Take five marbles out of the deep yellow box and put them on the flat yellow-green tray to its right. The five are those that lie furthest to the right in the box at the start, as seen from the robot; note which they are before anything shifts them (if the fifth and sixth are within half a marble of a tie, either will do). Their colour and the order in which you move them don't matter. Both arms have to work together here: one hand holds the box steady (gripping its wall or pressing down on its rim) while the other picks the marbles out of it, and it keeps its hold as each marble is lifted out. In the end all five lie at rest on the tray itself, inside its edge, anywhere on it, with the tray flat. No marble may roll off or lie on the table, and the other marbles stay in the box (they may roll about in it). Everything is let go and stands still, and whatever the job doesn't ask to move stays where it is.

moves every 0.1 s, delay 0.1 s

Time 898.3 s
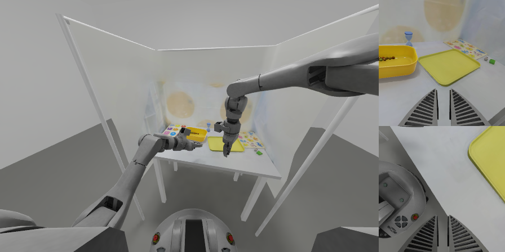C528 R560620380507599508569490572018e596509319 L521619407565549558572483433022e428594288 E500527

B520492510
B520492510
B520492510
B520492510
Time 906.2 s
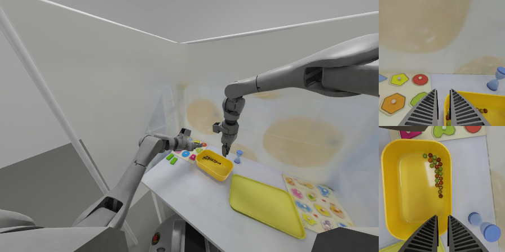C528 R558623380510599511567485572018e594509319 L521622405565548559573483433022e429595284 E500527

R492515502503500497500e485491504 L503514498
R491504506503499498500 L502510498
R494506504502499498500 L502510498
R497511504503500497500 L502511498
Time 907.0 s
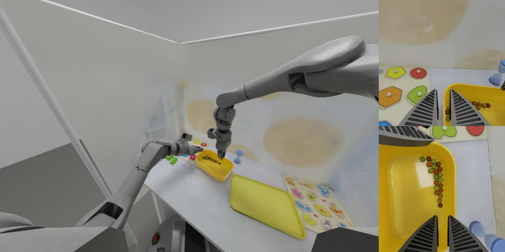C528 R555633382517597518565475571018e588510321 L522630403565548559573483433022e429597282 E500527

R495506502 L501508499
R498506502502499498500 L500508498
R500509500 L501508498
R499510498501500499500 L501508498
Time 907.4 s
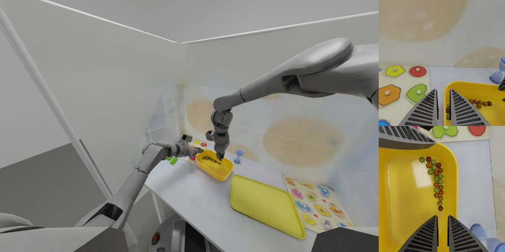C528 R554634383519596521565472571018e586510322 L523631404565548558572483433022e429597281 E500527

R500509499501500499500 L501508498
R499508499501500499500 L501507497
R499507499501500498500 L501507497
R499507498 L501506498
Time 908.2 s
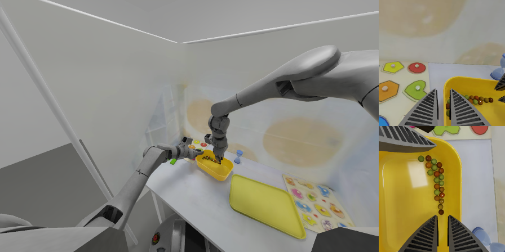C528 R553639384522595524563467570018e584513323 L523635403565548558572483433022e429598280 E500527

R500507498 L501506498
R500507498500500499500 L501506498
R500506499501500499500 L501506498
R499504499 L501504499500500500495
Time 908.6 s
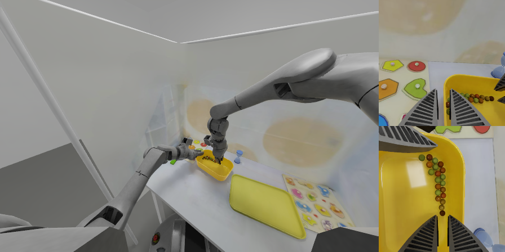C528 R554641384523594526563465569018e583514323 L523637403565548558572483433022e429598280 E500527

R499503498 L500503499500500500495
R500503498 L500502499499500500495
R500502498 L500502499499500501495
R500502498 L500502498500500501495
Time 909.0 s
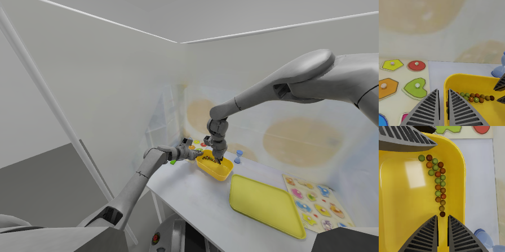C528 R553641384523594526563465569018e583514324 L523638403565549558572483433013e429598280 E500527

R500502498 L501500499500500500495
R500502499 L501500500500500500495
L500500500500500500495
L500500500500500500495
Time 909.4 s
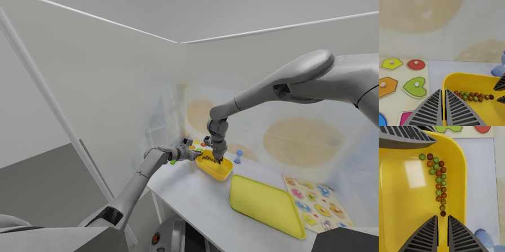C528 R553642384523594526563465569018e583514324 L523638402565549558572483433004e430598280 E500527

hold
hold
hold
L500501500500500500507
L500502500
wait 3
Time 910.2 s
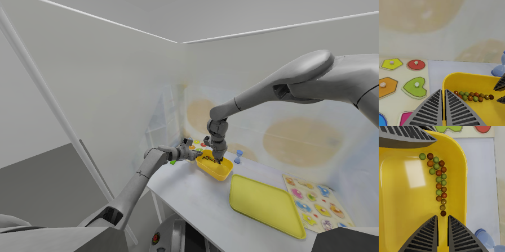C528 R553642384523594526563465569018e583515324 L523638402565549558572484433004e430598280 E500527

hold
R501504501
R501509502
R501510503
R502510503
R502508503
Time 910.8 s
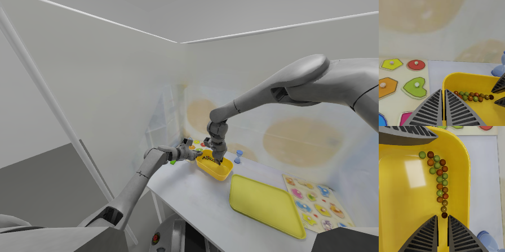C528 R554645384523594526563465569018e583516324 L523638403565548558572484433004e430598280 E500527

R501506502
R500504502
R500503501
hold
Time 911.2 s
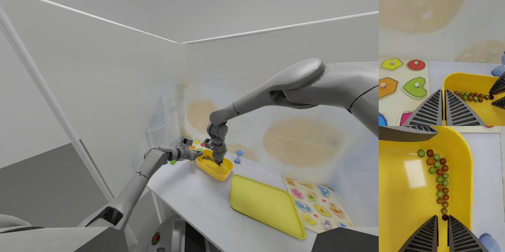C528 R554647385523594526563465569018e583518324 L523638403565548558572484433004e430598280 E500527

hold
R500500501500500500495
R500499501500500500495
R500499501500500499495
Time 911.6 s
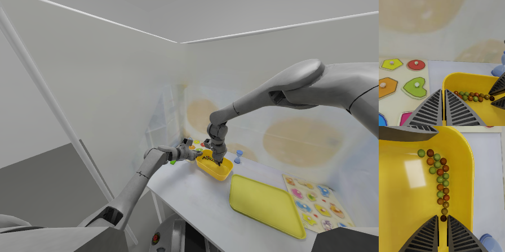C528 R554647385523594526563465569015e582518324 L523638403565548558572484433004e430598280 E500527

R501500500500500499495
R501500499499500500495
R501500498499500500495
R501500499500500500495
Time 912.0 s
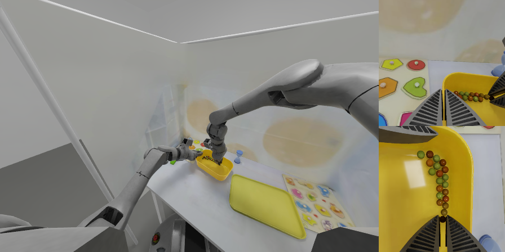C528 R554647385523594526563465569010e582518324 L523638403565548558572484433004e430598280 E500527

R501500499500500500495
R499487498500500500507
R497474497
R506467486498502499500
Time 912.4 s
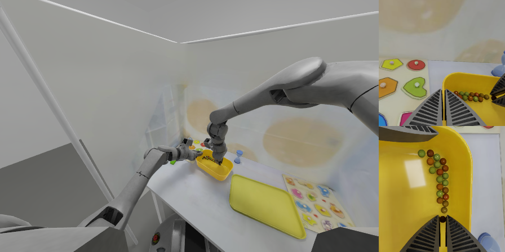C528 R554645384523594525563465570010e583516324 L523638403565548558572484433004e430598280 E500527

R516467476496503499500
R521468472495503499500e520479489
R523468472495503498500e520480488
R521468471495504498500
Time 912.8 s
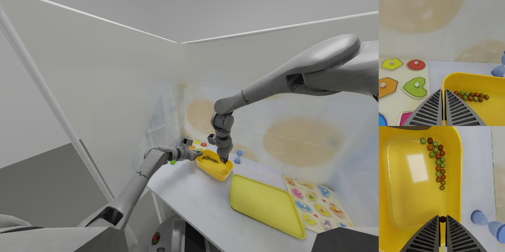C528 R560633374526595519565469569010e588507320 L523638403565548558572484433004e430598280 E500527

R520468471496504499500
R513480484
R505491496
R501498499
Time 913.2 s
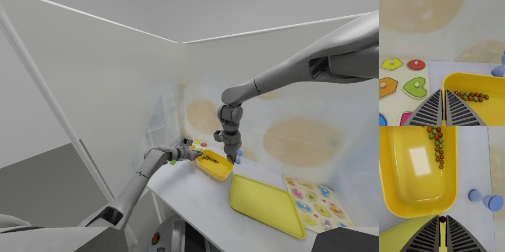C528 R566624366527595514567471568010e594501316 L523638403565548558572484433004e430598280 E500527

hold
hold
hold
hold
hold
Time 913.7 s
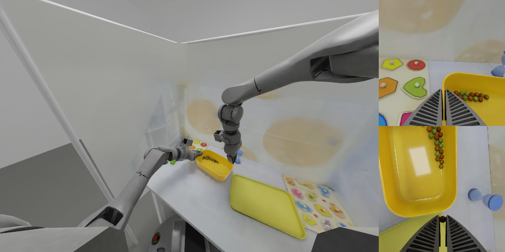C528 R566623365527595513567471568010e594501316 L523638403565548558572484433004e430598280 E500527

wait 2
R503503496499500499500
R506506492
R507508489498501500500
R506508489
R505509490498501500500
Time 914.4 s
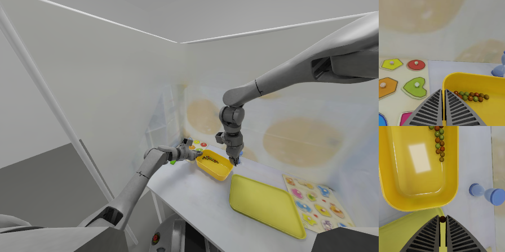C528 R569626362529595511567472568010e595501315 L523638403565548558572484433004e430598280 E500527

R505509490e500498499
R503507493e499496499
R500506496499501501500
R502509495
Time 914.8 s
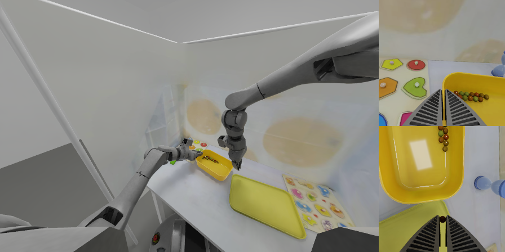C528 R572628358529595509568473568010e596501315 L524638403565548558572484433004e430598280 E500527

R504512493499501500500
R504513493498501500500
R504513493
R505513493499501500500
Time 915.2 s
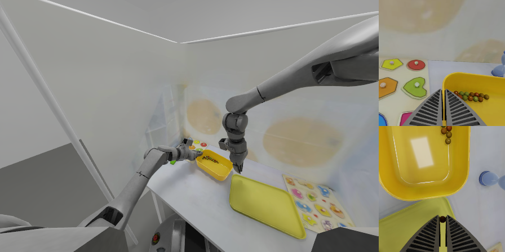C528 R574632355530595506569474568010e597502315 L524638403565548558572484433004e430598280 E500527

R503510496
R501510498499500500500
R500512498
R501512498499501500500
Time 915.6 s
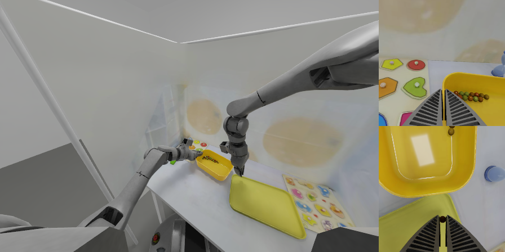C528 R575636353530595504569475568010e597504316 L524638403565548558572484433004e430598280 E500527

R501511499
R500510500
R500510499499500500500
R501509500
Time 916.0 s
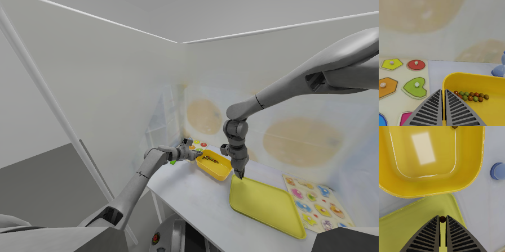C528 R576640352531595503570476567010e597507317 L524638403565548558572484433004e430598280 E500527

R501508499
R500507499
R500506500500500500500
R500506501
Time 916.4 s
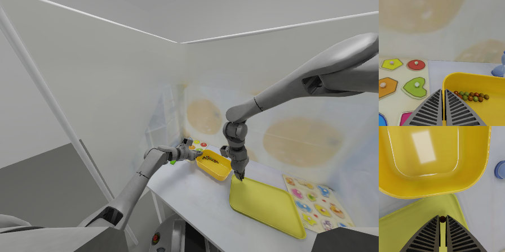C528 R576642351531595501570476567010e596508317 L524638403565548558572484433004e430598280 E500527

R500507501500501500500
R500506501
R499506501
R499506501
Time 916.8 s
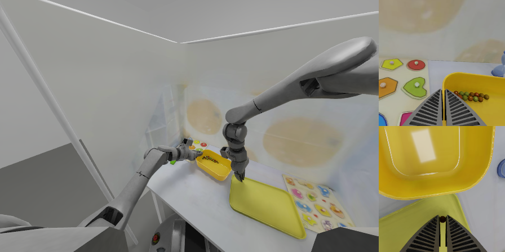C528 R577644351531595501570476567010e596510318 L524638403565548558572484433004e430598280 E500527

R499507501
R499507502
R499507503
R499506503
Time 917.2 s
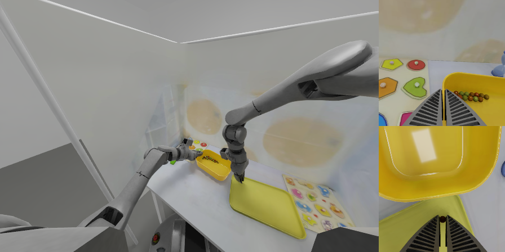C528 R576645350531595500571476567010e596511318 L524638403565548558572484433004e430598280 E500527

R499505503
R500503503
R500502503
R499502503
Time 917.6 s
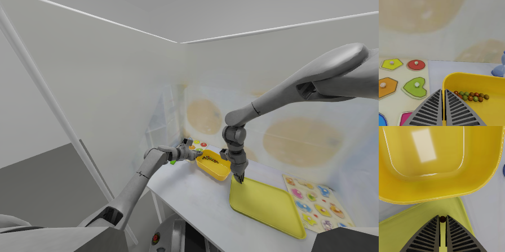C528 R576647351531595501571476567010e596511318 L524638403565548558572484433004e430598280 E500527

R499502503
R499502502
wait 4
R500500500499500500514
R500500500499500500508
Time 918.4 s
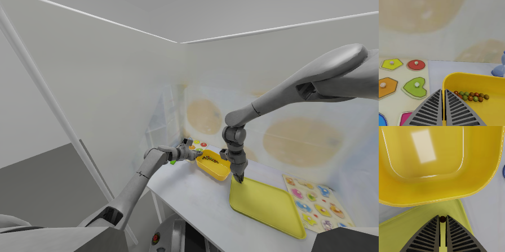C528 R576647351531595501571476567015e596512318 L524638403565548558572484433004e430598280 E500527

hold
hold
hold
hold
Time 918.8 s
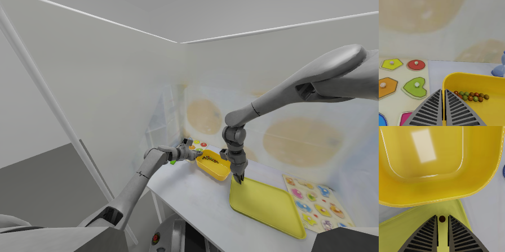C528 R576647351531595501571476567019e596511318 L524638403565548558572484433004e430598280 E500527

R498485503
R497472504
R496464506
R496464506
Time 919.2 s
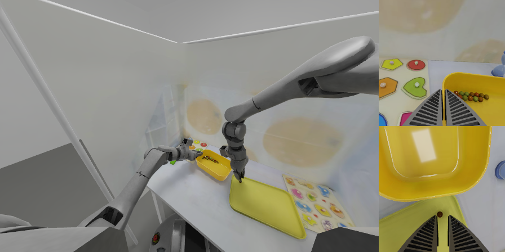C528 R576638352531595500570476567019e595507318 L524638403565548558572484433004e430598280 E500527

R487468516504498501500
R478472527507496502500
R474474530508496502500
R475474532508496502500
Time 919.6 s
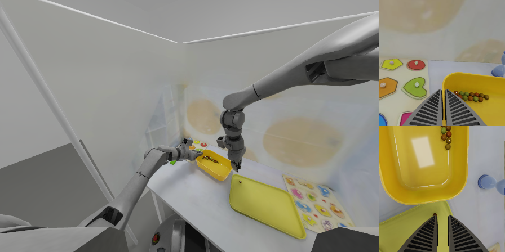C528 R570628359530595507568474568019e593501317 L524638403565548558572484433004e430598280 E500527

R474474533508496503500
R475475533508496502500
R484488523505497501500
R491502515503499501500
